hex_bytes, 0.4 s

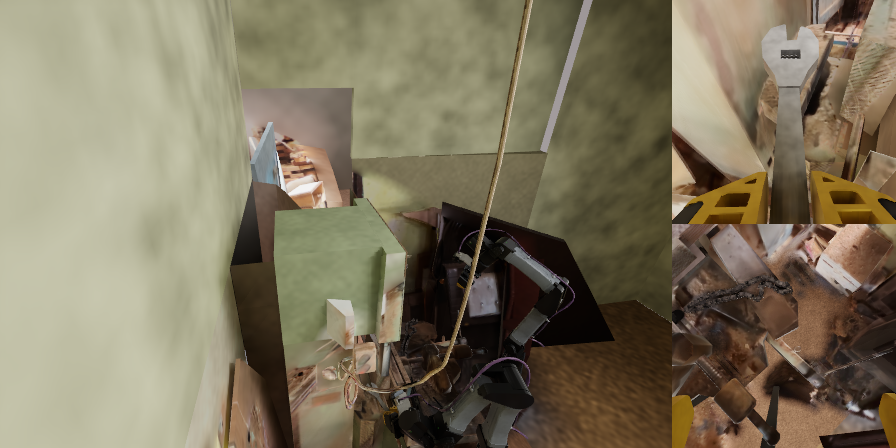R 558 819 1114, -41 86 29, 56 -1 83, 93. L 188 1081 682, -51 45 73, 84 8 53, 17. Camera 1201, 0 44 90, 100 0 0

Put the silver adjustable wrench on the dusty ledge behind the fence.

800800800800800800000579762B8173089FA14FFF
